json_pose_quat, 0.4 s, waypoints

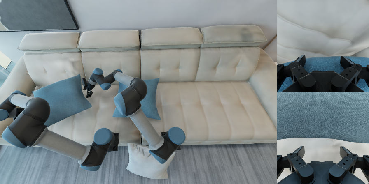R 422 512 525, -29 61 -74, 89 46 3, 85. L 234 858 540, 35 -59 -73, 87 49 2, 85. Camera -186 -12 1516, 53 2 -85, -1 -100 -3
{"right": {"position": [0.422, 0.512, 0.525], "rotation": [0.302, -0.479, -0.800, -0.199], "gripper": 0.085}, "left": {"position": [0.234, 0.858, 0.540], "rotation": [0.321, 0.472, 0.801, -0.178], "gripper": 0.085}}

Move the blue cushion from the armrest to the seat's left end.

{"right": {"position": [0.414, 0.584, 0.455], "rotation": [0.310, -0.458, -0.810, -0.197]}, "left": {"position": [0.219, 0.917, 0.468], "rotation": [0.324, 0.459, 0.809, -0.172]}}
